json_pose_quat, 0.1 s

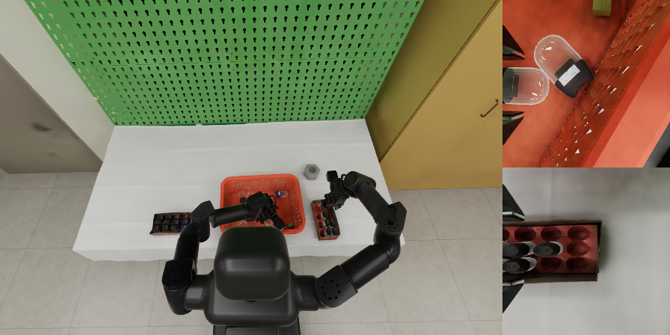R 437 -386 158, 1 -1 -100, 5 -100 1, 54. L 418 -68 38, 0 -1 -100, -55 83 -1, 53. Camera -89 -21 1403, 53 3 -85, 1 -100 -2
{"right": {"position": [0.437, -0.386, 0.158], "rotation": [0.006, 1.000, 0.026, 0.003], "gripper": 0.054}, "left": {"position": [0.418, -0.068, 0.038], "rotation": [0.003, 0.287, -0.958, 0.004], "gripper": 0.053}}

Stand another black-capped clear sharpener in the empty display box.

{"right": {"gripper": 0.055}, "left": {"position": [0.418, -0.068, 0.031], "rotation": [0.001, 0.286, -0.958, 0.003], "gripper": 0.054}}
